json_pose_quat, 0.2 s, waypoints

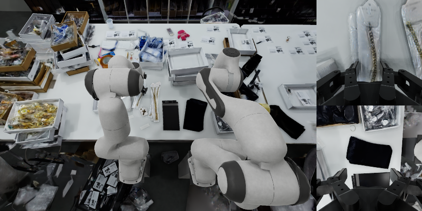R 334 -231 307, 1 0 -100, -100 2 -1, 85. L 500 220 22, 0 0 -100, -21 -98 0, 40. Camera -164 43 1113, 45 2 -89, 3 -100 -1
{"right": {"position": [0.334, -0.231, 0.307], "rotation": [0.004, -0.700, 0.714, -0.001], "gripper": 0.085}, "left": {"position": [0.500, 0.220, 0.022], "rotation": [0.002, 0.994, -0.106, 0.001], "gripper": 0.040}}

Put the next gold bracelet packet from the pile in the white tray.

{"left": {"position": [0.500, 0.218, 0.048], "rotation": [0.002, 0.994, -0.107, 0.002], "gripper": 0.000}}
